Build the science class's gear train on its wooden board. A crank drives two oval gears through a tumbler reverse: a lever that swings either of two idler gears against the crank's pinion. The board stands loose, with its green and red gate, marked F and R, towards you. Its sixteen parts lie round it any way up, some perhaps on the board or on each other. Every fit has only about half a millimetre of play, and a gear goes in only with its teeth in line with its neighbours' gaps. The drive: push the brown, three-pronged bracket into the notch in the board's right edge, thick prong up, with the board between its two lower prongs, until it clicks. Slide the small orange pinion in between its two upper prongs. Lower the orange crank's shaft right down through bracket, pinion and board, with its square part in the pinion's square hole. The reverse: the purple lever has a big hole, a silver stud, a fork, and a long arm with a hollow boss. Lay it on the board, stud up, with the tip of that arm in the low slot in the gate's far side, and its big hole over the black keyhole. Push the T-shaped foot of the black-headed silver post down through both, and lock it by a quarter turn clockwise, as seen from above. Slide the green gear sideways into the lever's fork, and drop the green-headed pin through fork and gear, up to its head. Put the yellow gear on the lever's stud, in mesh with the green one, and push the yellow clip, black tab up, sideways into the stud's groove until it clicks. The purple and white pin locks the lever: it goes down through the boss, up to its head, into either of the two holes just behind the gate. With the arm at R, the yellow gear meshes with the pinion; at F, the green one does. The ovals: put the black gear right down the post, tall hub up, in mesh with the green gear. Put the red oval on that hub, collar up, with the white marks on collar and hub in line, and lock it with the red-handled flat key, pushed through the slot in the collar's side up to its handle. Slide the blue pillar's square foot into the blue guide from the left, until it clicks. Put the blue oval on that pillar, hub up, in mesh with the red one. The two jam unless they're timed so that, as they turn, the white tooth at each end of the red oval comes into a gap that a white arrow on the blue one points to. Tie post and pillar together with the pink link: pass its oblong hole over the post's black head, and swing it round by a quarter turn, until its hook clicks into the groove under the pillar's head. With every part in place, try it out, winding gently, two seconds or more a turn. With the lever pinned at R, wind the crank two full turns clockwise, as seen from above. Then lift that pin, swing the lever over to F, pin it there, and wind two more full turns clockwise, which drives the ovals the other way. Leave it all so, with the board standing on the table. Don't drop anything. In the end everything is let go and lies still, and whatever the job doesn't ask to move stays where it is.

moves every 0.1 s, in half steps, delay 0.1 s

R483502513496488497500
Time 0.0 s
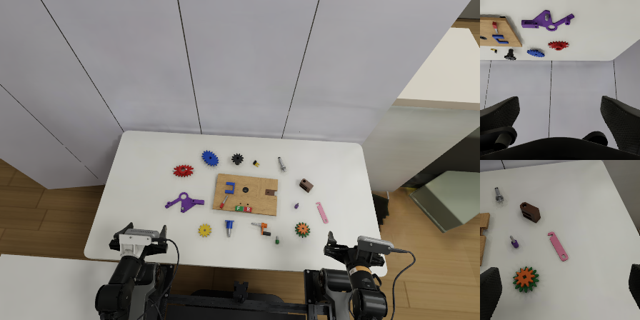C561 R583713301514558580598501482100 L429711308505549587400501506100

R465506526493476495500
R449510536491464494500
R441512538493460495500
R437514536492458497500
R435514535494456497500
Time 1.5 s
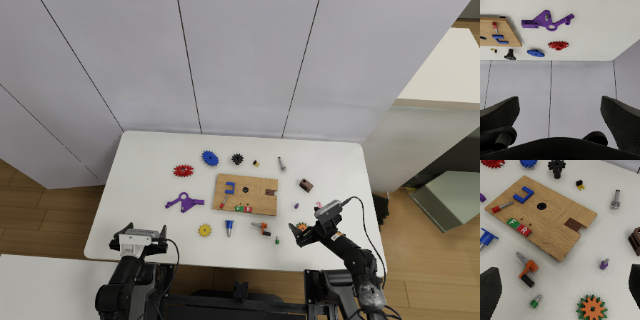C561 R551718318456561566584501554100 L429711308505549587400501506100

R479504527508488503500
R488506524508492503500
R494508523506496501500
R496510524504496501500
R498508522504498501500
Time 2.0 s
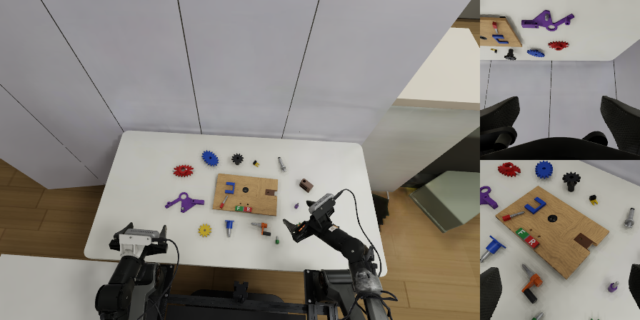C561 R547718323449556565579501562100 L429711308505549587400501506100

R499510520
R499510520504498501500
R499510518
R500508512
R503506509
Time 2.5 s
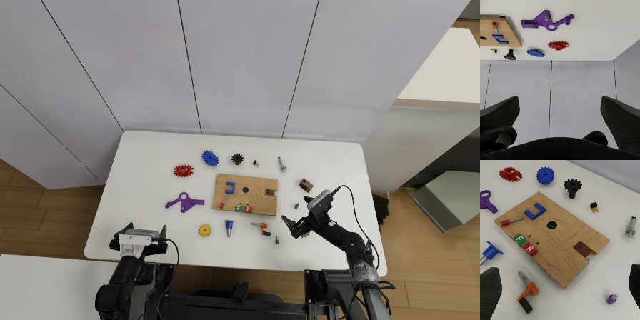C561 R545719326446554565577499564100 L429711308505549587400501506100

R503508505
R504508503
R504506503
R504506503
R504506503
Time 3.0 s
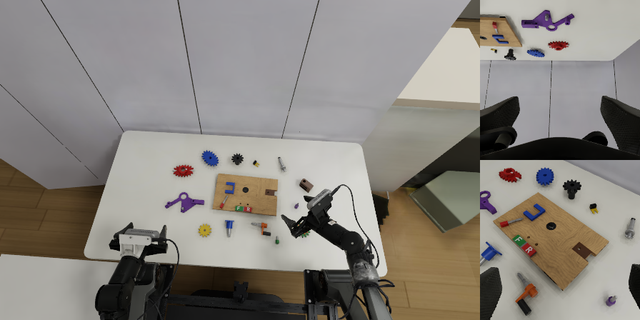C561 R545719327447554565577499564100 L429711308505549587400501506100

R502504500
hold
hold
hold
hold
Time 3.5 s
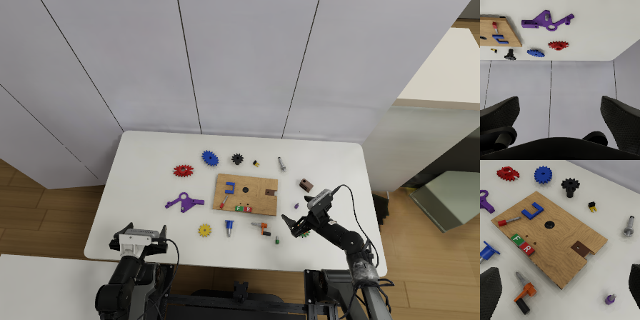C561 R546720327447554565577499563100 L429711308505549587400501506100

R509514516487500496460
R521528530475500490460
R531536544466498486460
R533538546462494483475
R534542549461490481488
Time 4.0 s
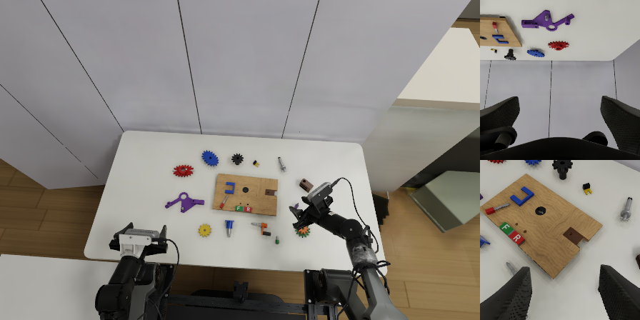C561 R550725333451566558579504562048 L429711308505549587400501506100

R536544549459490481500
R540546550461488479500
R544546550461488477500
R531530534474490483500
R531532534477490480500
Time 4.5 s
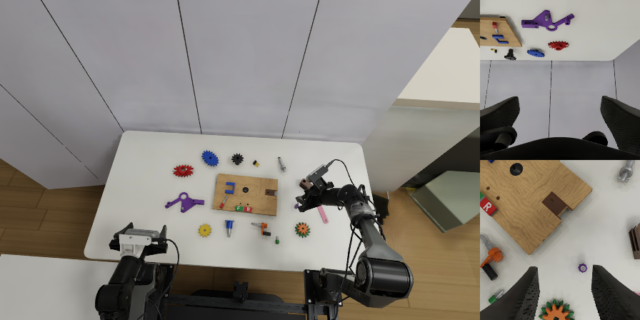C561 R558735344459585533576511564041 L429711308505549587400501506100

R536536539475488478500
R529528533481490480500
R531532534479488478500
R532536540478486474500
R527528533483488479500
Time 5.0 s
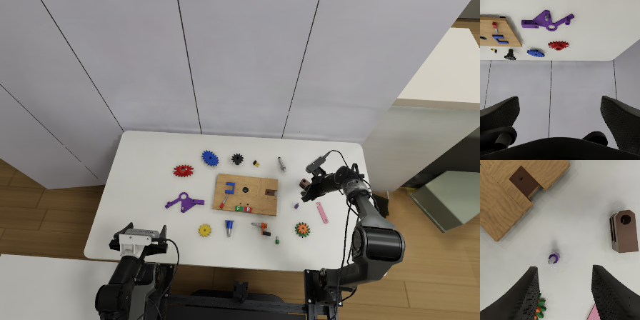C561 R565743352470594518574511566041 L429711308505549587400501506100

R532532536484490475500
R534532538482490473500
R530526536486490475500
R529524529488492476500
R524522524490492478500
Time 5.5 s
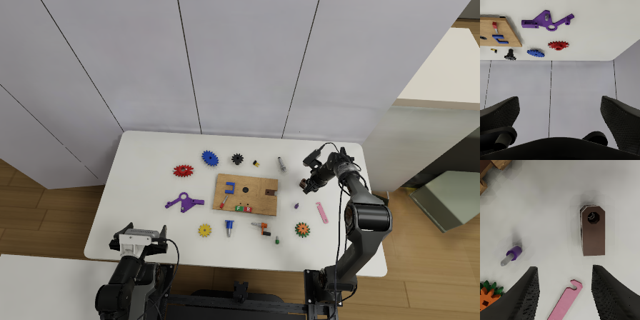C561 R571750361486599506571506570041 L429711308505549587400501506100

R521520522491494480500
R519516518491496482500
R516510515493496485500
R511504508496496489500
R506504503497496493500
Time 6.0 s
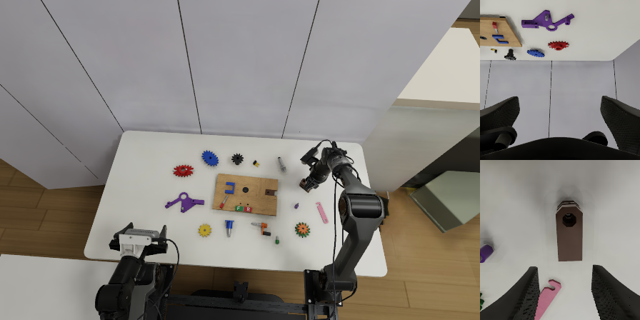C561 R575755365497600501570502572041 L429711308505549587400501506100

R504506503499498496500
R503508505
R505510507501498494500
R505510509501498494500
R503504509
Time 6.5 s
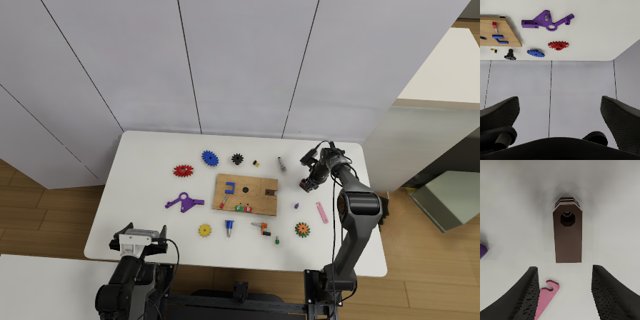C561 R576758365499600499570502572041 L429711308505549587400501506100

R501500506
R501496506
R501496506
R501496506
R501496506
R501496506
R499496504
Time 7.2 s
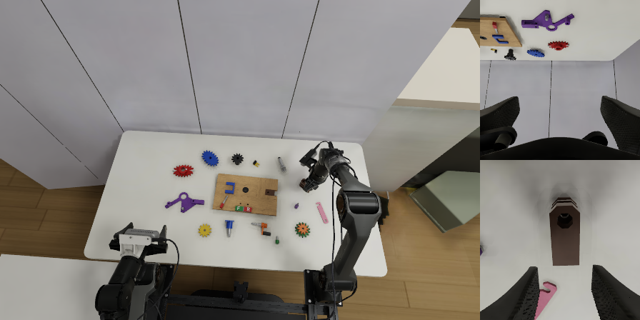C561 R576759365500600499569501572041 L429711308505549587400501506100

R499496504
hold
hold
hold
hold
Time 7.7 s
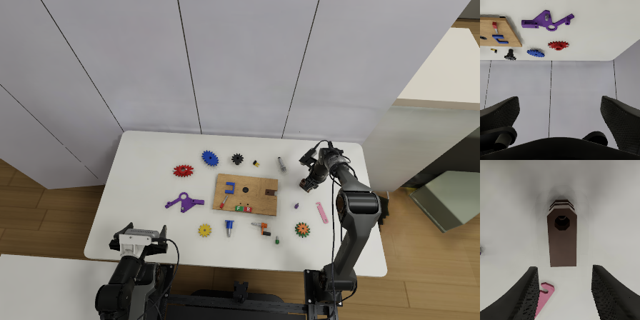C561 R576758366500600500569500572041 L429711308505549587400501506100

hold
R498516502500498500500
R496528501
R493534503502498500500
R496534499
R497532495
R499530494
R499526492
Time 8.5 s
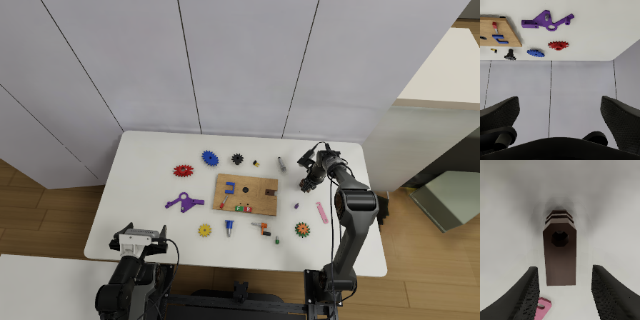C561 R575763367500600501568499573041 L429711308505549587400501506100

R499526492
R499520492
R499520494
R499518494
R501516494
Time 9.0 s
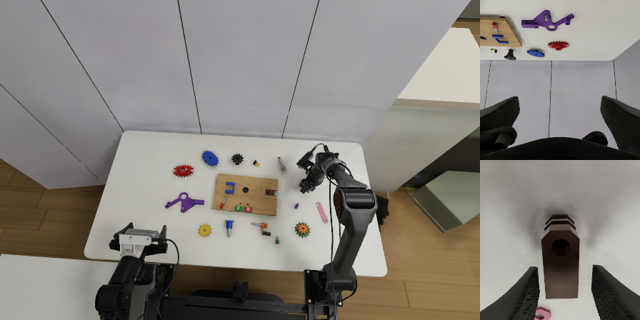C561 R575767367500600502568499573041 L429711308505549587400501506100

R501512494
R499508492
R499508492
R501506492500498500460
R499506492500500500460
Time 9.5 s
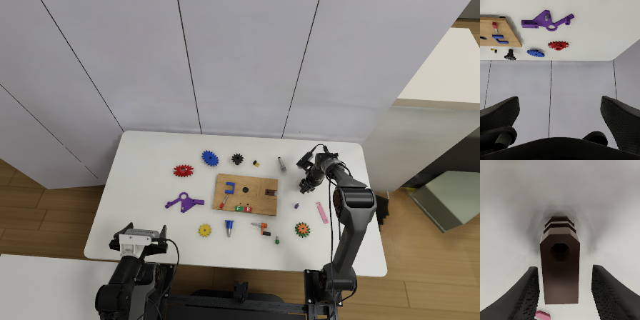C561 R575768367500600501568499573033 L429711308505549587400501506100

R501504494500500500475
R501504494498500500477
R501504496498500500477
R501504496498500500477
R501504496
R501504496
R501504496
R501502496
R501502496
R501502496
R501502496
R501502496
R500478498 L484486522501494504460
R498452500500500500490 L468474545501490506460
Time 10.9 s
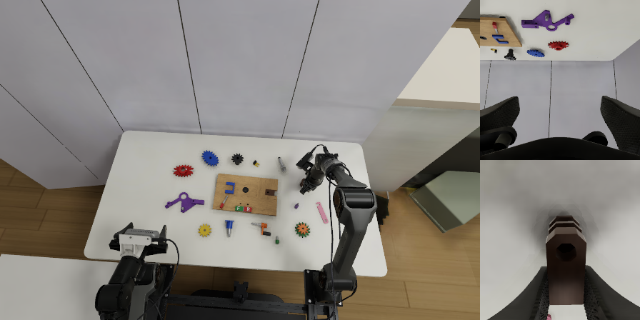C561 R575768367500600502568498573024 L429711308505549587400500506093

R498454500 L470472542503490507460
R486454502502490500490 L471466552505492509460
R475460504504480501490 L471464562504492511460
R467462502504474501490 L467460575504490513464
R473466503504478501490 L473466560506492511480
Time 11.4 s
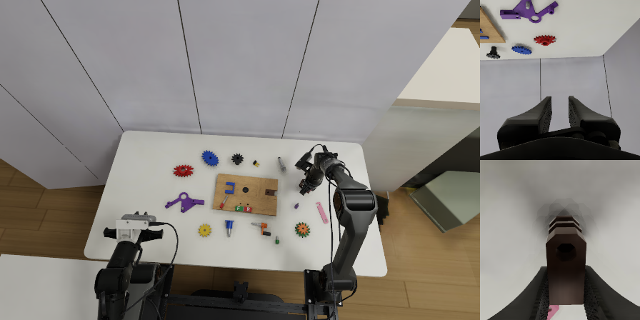C561 R573765365500600499564500577024 L423707318496550586400493500012

R472472499504478501490 L485468564506498511500
R470478497502474498490 L493468574508502514500
R465480494502470498490 L498466585507504515500
R472480497502476500490 L500470569508502512500
R472480495502476500490 L512476569508506512500
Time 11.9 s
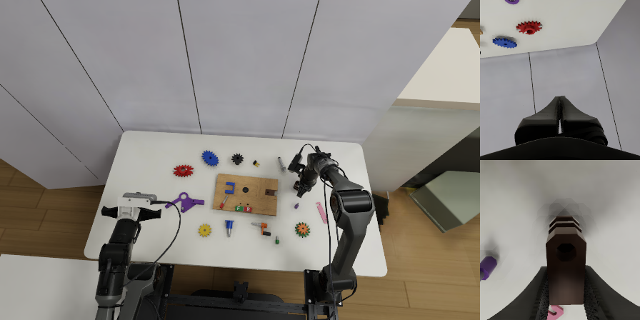C561 R567764363501600499550500587024 L419702332491548587402482499000

R470480495502474500490 L524480575508510512500
R465482492502472500490 L532482585508514514500
R470482495504478501490 L527482568508512510500
R472482497504476501490 L536488563507514509500
R470484499504474501490 L548496563505518509500
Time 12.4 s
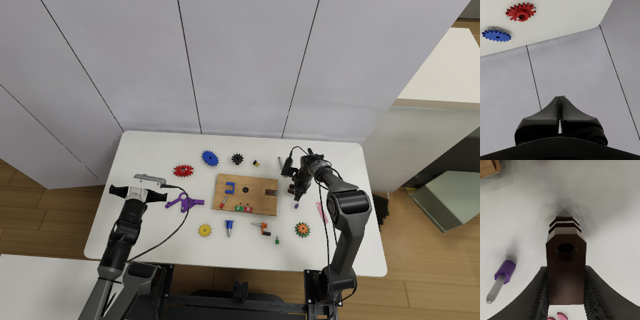C561 R562764360501600497535502594024 L423700346492544589404473505000

R466484496502470500490 L559500571505522509500
R472484499504476501490 L547498557505518507500
R474488500504478501490 L554504550503520505500
R475494502504480503490 L563512549501522504500
R473498501504478503490 L572516553501526504500
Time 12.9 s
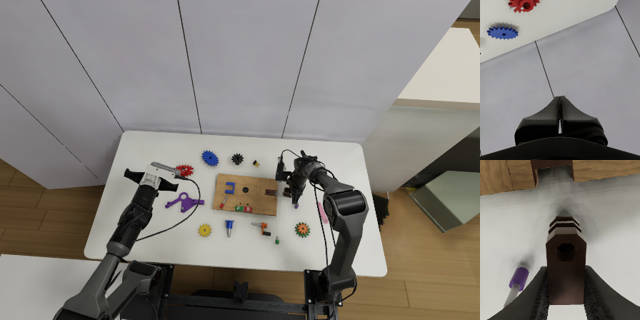C561 R557764358502600496519503598024 L432703358500544590408465517000

R477498504504482503490 L560512543502522502500
R483502507504490503490 L563516535500522500500
R488506508504496501490 L570524532496522497500
R492508511 L579530534494524497500
R494506511 L565524525496520497500
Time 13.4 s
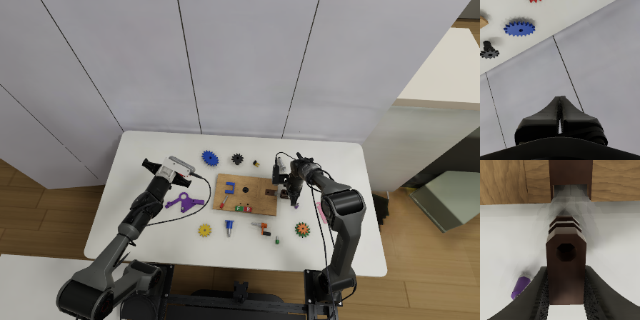C561 R554766357502600497510503599024 L445708366513546588413463533000

R494500509 L565526521497520495500
R494494509 L572530518495522493500
R494492509 L580538520493524493500
R494492509 L566530516493518493500
R494492509 L565532511493518493500
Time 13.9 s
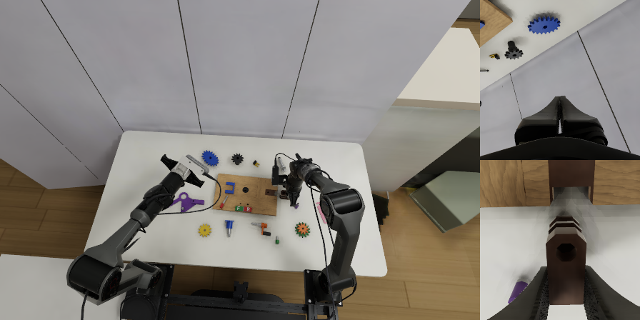C561 R554768358502600497510503599024 L458716370527550582418466547000

R494492509 L570536508493520493500
R494492509 L580542508491522492500
R497494508 L566532505495518493500
R499494508 L565534501493518493500
R499496504 L567540497493520493500
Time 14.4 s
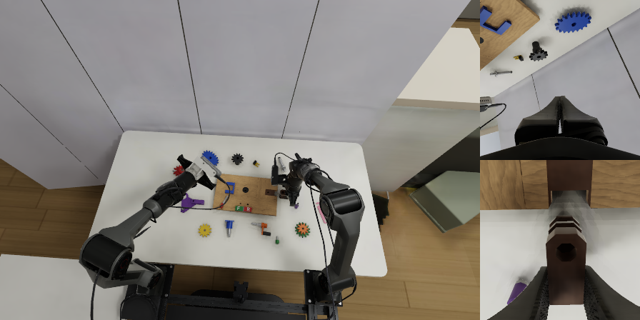C561 R553767358502600498510502600024 L471724372538554575425472559000

R499496504 L576546495491524492500
L562536496493520493500
L561536490493520493500
L564542483491522494500
L571550478489526494500
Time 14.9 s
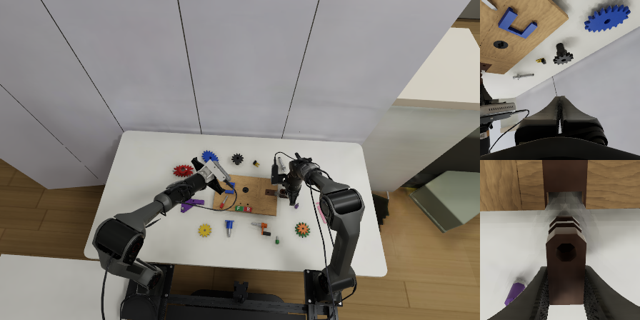C561 R553767359502600498510502600024 L483734370550557565433477571000

L558538482490520496500
L555540477490520496500
L556544471489522496500
L561554464485524495500
L549540472489520496500
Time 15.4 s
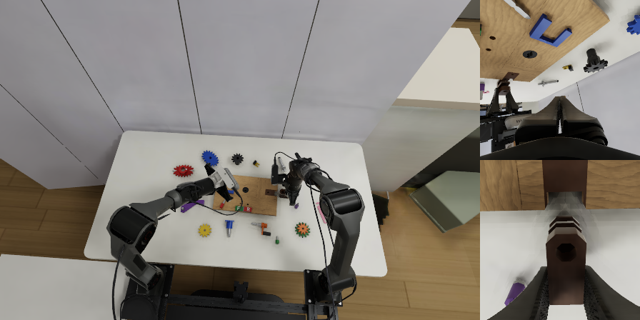C561 R553767359502600498510502600024 L493745365559562552445483582000

L546540467487520496500
L547544461487520496500
L553552452482524497500
L541538462486518498500
L534538465486516498500
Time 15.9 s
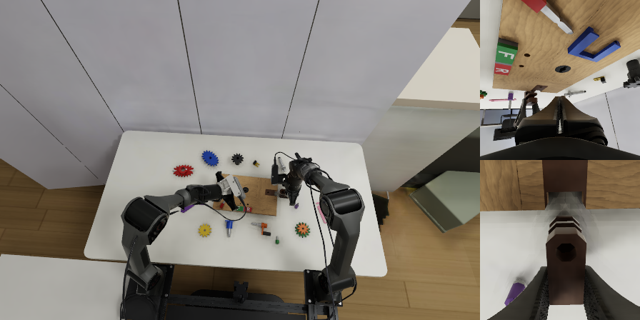C561 R553767359502600498510502600024 L502755358566566536458492591000

L531544463486514498500
L525546470490510496500
L518542481494506497500
L510532492
L505528495
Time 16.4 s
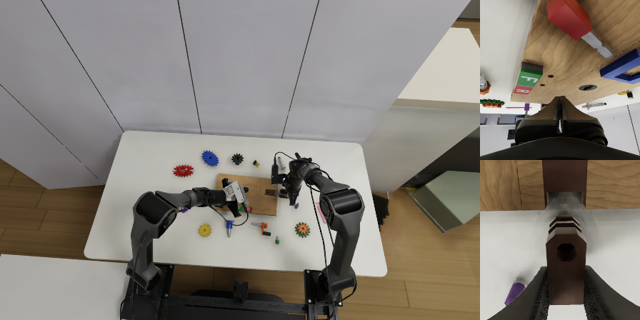C561 R553767359502600498510501600024 L506764353569567527466497594000

L505528495
L505528495
L497530491496500501500
L492532488495500505500
L485538483492500509500
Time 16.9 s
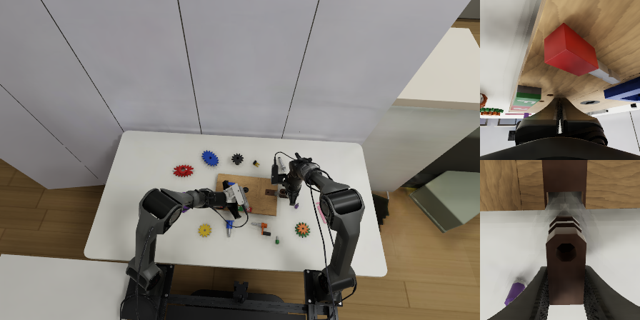C561 R553767359502600498510501600024 L507769353569567527466497594000

L477548480490498512500
L471558479487496516500
L471558479489498516500
L466564476487496518500
L462570473486496520500
L460574471484496522500
L459576469484498524500
L455580468483496526500
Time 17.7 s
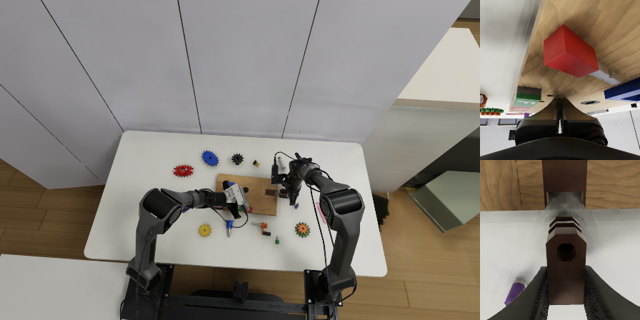C561 R553767359502600498510501600024 L507769353569567527466497594000

L453584466483496526500
L451588465483496528500
L453586468483498528500
L453586468483496528500
L453586468483496528500
L451586467483496528500
L453586468483498528500
L453586468483496528500
L453586468483496528500
L451586467483496528500
R494500501 L453586468483496528500
R487500502502498502490 L453586468483496528500
R482500501 L453586468483498528500
R478500500 L453586468483498528500
R473498501 L453586468483496528500
R473500501 L451586467483496528500
R480502499 L451586467483496528500
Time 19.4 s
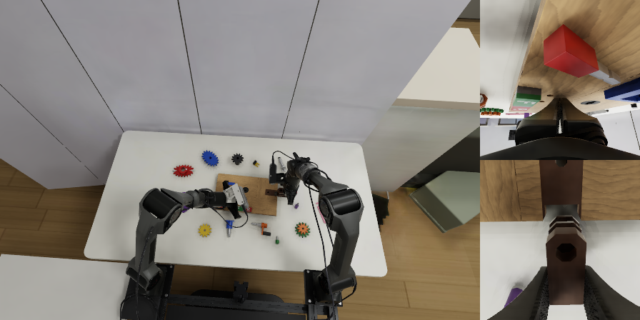C561 R551766360501600500509500600024 L507769353569567527466498594000

R485506495 L453586468483496528500
R484508497 L453586468483496528500
R484510497 L453586468483496528500
R486510498 L453586468483496528500
R486510500 L453586468483498528500
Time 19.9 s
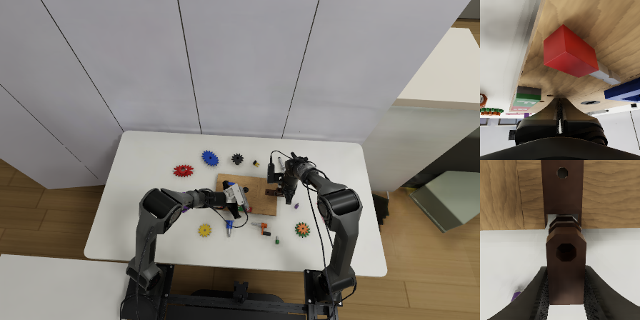C561 R549765359501600500509500600024 L507769353569567527466498594000

R486510500 L453586468483498528500
R484508499 L453586468483496528500
R484508501 L451586465483496528500
R488508500 L451586465483496528500
R488508500 L453586468483496528500
